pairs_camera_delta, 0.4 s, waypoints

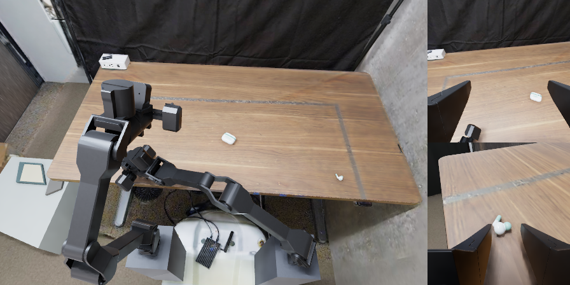R -349 91 979, -77 -7 63, 46 -75 48, 31. L -156 -105 654, 19 -48 86, 98 18 -12, 85. Camera 898, 0 -55 -83

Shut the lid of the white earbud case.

R: position x=+38 y=-9 z=-49 rotation rx=+0.1 ry=-0.2 rz=+0.1 grip=+1 | L: grip=+1
